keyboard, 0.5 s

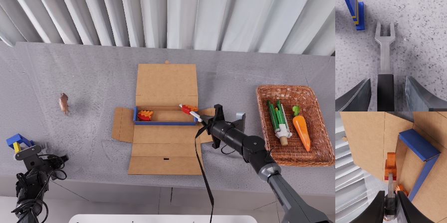R 130 737 384, -52 49 70, 4 83 -55, 11. L -431 826 255, -30 79 54, 87 -1 49, 36. Camera 854, 0 87 49, 100 0 0

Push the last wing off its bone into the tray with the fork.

R> x11 L> f4 x1
